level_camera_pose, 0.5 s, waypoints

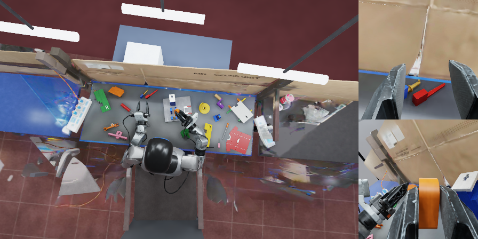R -8 1096 212, -70 -12 71, 56 52 64, 17. L -215 1141 273, 2 -2 100, 100 -9 -2, 39. Camera 1270, 0 99 15, 100 0 0
R498774303430488571556552564017 L446785318502498600600491498039

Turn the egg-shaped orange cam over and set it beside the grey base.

R498774303430488571556552564000 L441789318483508598597486518039
